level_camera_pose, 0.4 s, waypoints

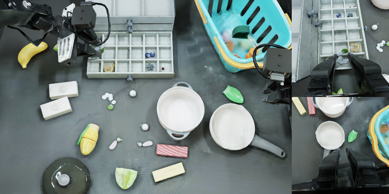R 271 704 278, -45 89 7, 16 0 99, 11. L -120 805 450, 68 73 0, -1 1 -100, 24. Camera 850, 1 93 36, 100 -1 0
R568676319455589507516500599011 L470701362568573500499501400024

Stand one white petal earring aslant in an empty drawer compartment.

L470703363567574500500500400037
